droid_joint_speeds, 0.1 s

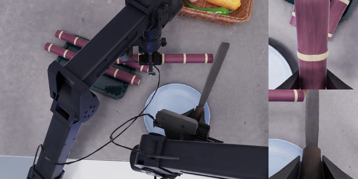R joints 78 105 71 -86 59 111, 194 -90 148, 77 -43 -46, -36 -90 24, 26. L joints -38 134 132 -88 -1 -129, 364 34 123, -1 1 -100, 100 4 -1, 28. Camera -13 11 852, 36 9 -93, 5 -100 -7

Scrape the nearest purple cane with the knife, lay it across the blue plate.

[0.21, -0.04, -0.03, 0.76, 0.24, -1.00, 1.00, 0.00, 0.00, 0.00, 0.00, 0.00, 0.00, 1.00]
